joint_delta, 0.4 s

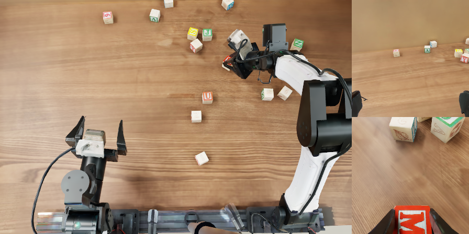R joints 3 124 80 -15 -33 -35, 492 -134 38, 40 57 -72, 75 -65 -9, 30. L joints -1 1 1 -5 5 4, 243 232 181, 99 -11 -8, -12 -99 -7, 94. Camera 21 46 902, 31 0 -95, -2 -100 0

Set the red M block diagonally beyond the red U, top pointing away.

R489506587320369234490
